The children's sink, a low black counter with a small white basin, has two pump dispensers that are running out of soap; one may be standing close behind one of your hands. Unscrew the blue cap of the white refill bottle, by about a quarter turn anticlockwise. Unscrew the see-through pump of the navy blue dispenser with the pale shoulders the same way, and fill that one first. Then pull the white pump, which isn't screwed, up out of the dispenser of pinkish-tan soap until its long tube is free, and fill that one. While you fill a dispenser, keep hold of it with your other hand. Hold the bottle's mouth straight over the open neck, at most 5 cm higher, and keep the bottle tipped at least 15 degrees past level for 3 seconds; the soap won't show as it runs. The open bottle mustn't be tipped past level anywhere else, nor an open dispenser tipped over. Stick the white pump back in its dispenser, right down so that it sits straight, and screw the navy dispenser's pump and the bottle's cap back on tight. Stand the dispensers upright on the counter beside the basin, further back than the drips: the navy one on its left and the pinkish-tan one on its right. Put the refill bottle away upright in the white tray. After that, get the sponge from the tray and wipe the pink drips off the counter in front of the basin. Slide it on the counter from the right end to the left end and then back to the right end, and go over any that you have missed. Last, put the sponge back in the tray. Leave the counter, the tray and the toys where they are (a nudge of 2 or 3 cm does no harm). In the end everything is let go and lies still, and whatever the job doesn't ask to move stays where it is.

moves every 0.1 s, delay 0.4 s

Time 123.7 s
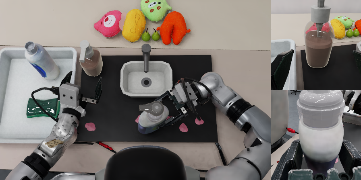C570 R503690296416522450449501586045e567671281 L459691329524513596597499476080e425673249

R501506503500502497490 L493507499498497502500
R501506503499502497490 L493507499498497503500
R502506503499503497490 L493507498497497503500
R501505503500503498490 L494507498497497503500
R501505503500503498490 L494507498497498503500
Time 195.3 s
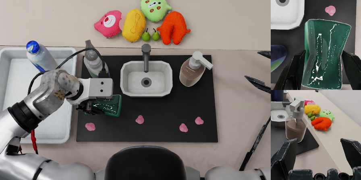C570 R565672327423531555548472583062e581649263 L479690306549587496496498400047e429650278

L560509501500499503490
L559513501500500503490
L557517501501500504490e559497506
L557519503503501504490e557493500
L554520499501501503490
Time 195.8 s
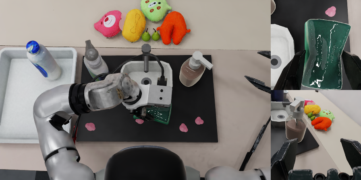C570 R565672327423531555548472583062e581649263 L511692302547588491486497401047e453656296

L550519500501501503490
L533516506
L519514508502499501490
L507508508
L504503506
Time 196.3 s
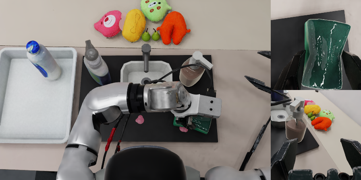C570 R565672327423531555548472583062e581649263 L537700298542590488480497402047e478657297

L501500504
L501499503
L501499503
L501499503
L501499503
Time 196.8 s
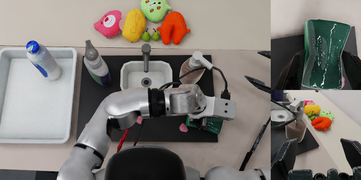C570 R565672327423531555548472583062e581649263 L542704299541591490480498402047e485657294

L501498503
L501499503
L501499502
L501498502
L501498502
L501499502
L501505503
L502511504
L502514505
L502514505
L502511505
L501508504
L480507504501497501490
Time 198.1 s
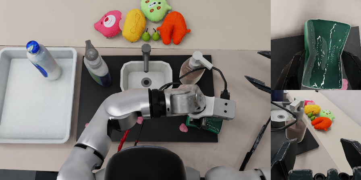C570 R565672327423531555548472583062e581649263 L543707299541591489480497402046e485658294

L461507503501496502490
L444507501500495504490
L433509501499494507490
L432510499498494507490
L432510497498494507490
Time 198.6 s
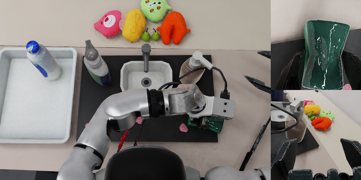C570 R565672327423531555548472583062e581649263 L541706300548587490478500402046e480660294

L432510496498494507490
L432510496497495507490
L433510496497495506490
L434510496497495506490
L434510496497495505490
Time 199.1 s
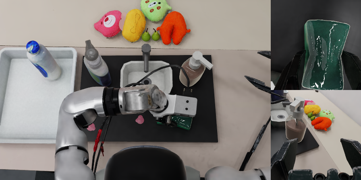C570 R565672327423531555548472583062e581649263 L516706302548588494485502401046e456662295

L434510496497495505490
L435510497497495505490
L435509497497495505490
L436509498497494505490
L436509499497493505490
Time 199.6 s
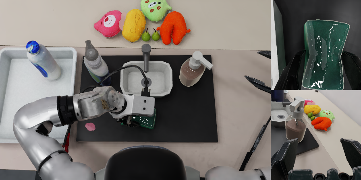C570 R565672327423531555548472583062e581649263 L490706302547588496490501401046e434657285

L450509496497494504490
L461509493497494505490
L475509486497495505490
L482508480497495505490
L500508482496497504490
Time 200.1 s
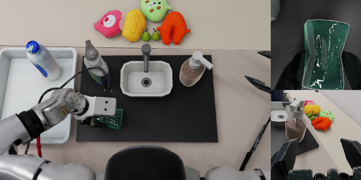C570 R565672327423531555548472583062e581649263 L468706301547588498493501400046e423649271

L515508484495499503490
L535508486494500502490
L551507486495502499490
L558508486494503499490
L556508485494503500490e532536541
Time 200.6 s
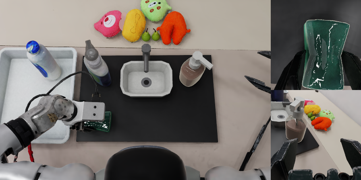C570 R565672327423531555548472583062e581649263 L464707299541591501497503400046e423648269

L558509484494503500490e542538540
L552508488495501501490
L550509490494501502490
L549509492494501503490
L550508493495501503490
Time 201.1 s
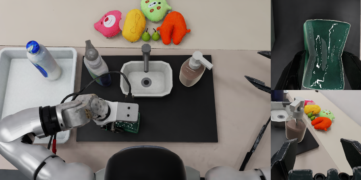C570 R565672327423531555548472583062e581649263 L490707298543590499491504400046e434657283

L550508495496501503490
L550508496497501503490
L549509498498501503490
L549510500498500503490
L550509501498500502490
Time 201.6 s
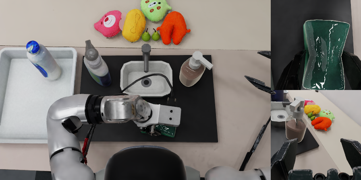C570 R565672327423531555548472583062e581649263 L516707295544590494485501401045e458665294

L541509501498500502490
L532509502
L516504502
L506499502
hold
